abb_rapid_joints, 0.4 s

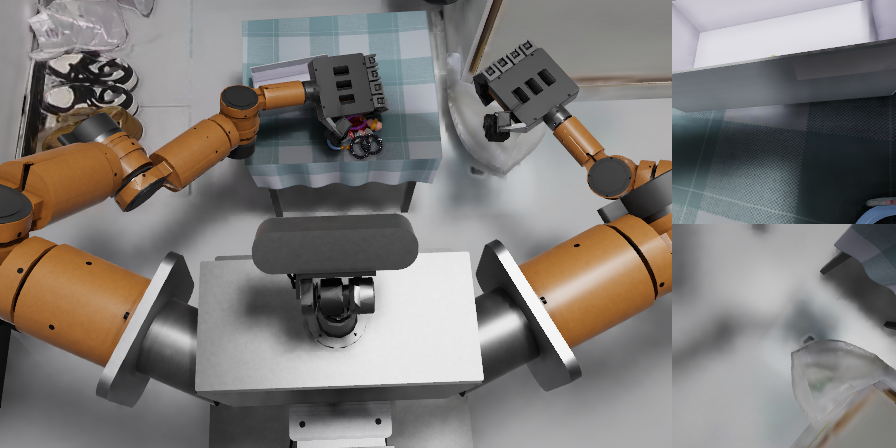R joints 97 -41 41 102 -79 -42 -63, 450 -348 124, 8 8 -99, -99 8 -7, 34, tips -96 -77 146, -93 -111 149, -68 -127 147, -37 -90 43, -19 -109 35. L joints -134 -96 -66 31 -112 -31 -52, 495 -54 25, 11 18 -98, 77 -64 -3, 53, tips -94 72 151, -109 132 152, -79 143 152, -37 90 43, -19 109 34. Camera -219 0 1279, 34 -1 -94, -4 -100 -1
T_ROB_R: MoveAbsJ [97.4,-41.3,40.8,101.8,-78.7,-41.9,-63.4], vmax, fine, tool0;
T_ROB_R: g_MoveTo 33.7;
T_ROB_R: Set_thumb [-96.2,-77.4,145.5];
T_ROB_R: Set_index [-93.4,-111.4,148.8];
T_ROB_R: Set_middle [-67.9,-126.5,146.8];
T_ROB_R: Set_ring [-37.3,-90.4,42.8];
T_ROB_R: Set_little [-18.8,-109.1,35.5];
T_ROB_L: MoveAbsJ [-133.6,-96.3,-65.5,30.9,-112.3,-30.9,-52.2], vmax, fine, tool0;
T_ROB_L: g_MoveTo 53.2;
T_ROB_L: Set_thumb [-94.1,71.6,151.0];
T_ROB_L: Set_index [-108.7,131.8,152.1];
T_ROB_L: Set_middle [-78.9,143.4,151.6];
T_ROB_L: Set_ring [-36.7,90.5,43.1];
T_ROB_L: Set_little [-18.5,109.2,34.5];

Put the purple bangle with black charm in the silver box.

T_ROB_R: g_MoveTo 32.5;
T_ROB_R: Set_thumb [-96.3,-77.4,145.5];
T_ROB_R: Set_index [-93.8,-111.9,148.9];
T_ROB_R: Set_middle [-67.9,-126.6,146.9];
T_ROB_R: Set_ring [-37.2,-90.4,43.2];
T_ROB_R: Set_little [-18.7,-109.2,35.7];
T_ROB_L: MoveAbsJ [-134.7,-93.2,-60.3,36.9,-109.6,-28.6,-62.6], vmax, fine, tool0;
T_ROB_L: g_MoveTo 51.4;
T_ROB_L: Set_thumb [-94.4,71.3,151.4];
T_ROB_L: Set_index [-108.7,131.8,152.2];
T_ROB_L: Set_little [-18.7,109.3,34.3];
